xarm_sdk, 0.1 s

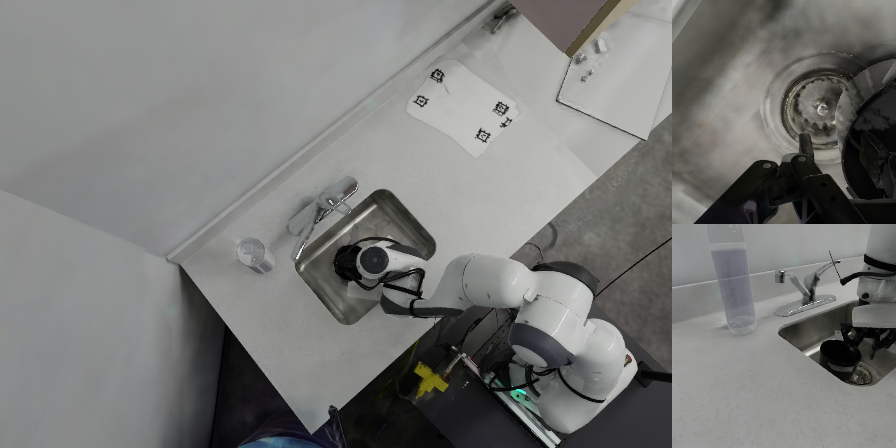R 564 124 -74, 3 -8 -100, 78 63 -3, 40. Camera 499 327 1437, 15 -14 -98, -69 -72 0
arm.set_servo_cartesian([563.6, 124.5, -73.8, -178.5, 4.7, 129.2])
arm.set_gripper_position(387)

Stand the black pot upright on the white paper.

arm.set_servo_cartesian([565.7, 126.8, -75.8, -179.7, 4.9, 129.0])
